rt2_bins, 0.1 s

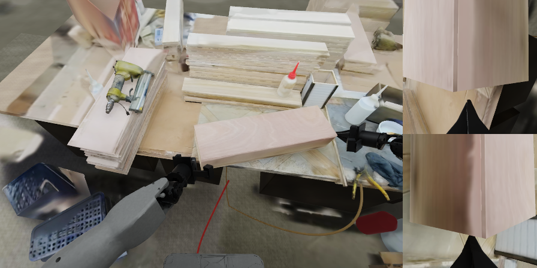R 602 -483 69, 57 59 -57, 63 12 77, 0. L 482 97 70, 76 -30 -57, -63 -13 -77, 0. Base. Camera 157 60 758, 54 1 -84, 1 -100 0

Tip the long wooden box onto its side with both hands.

0 128 128 128 128 128 128 255 128 128 128 128 128 128 255 128 128 128
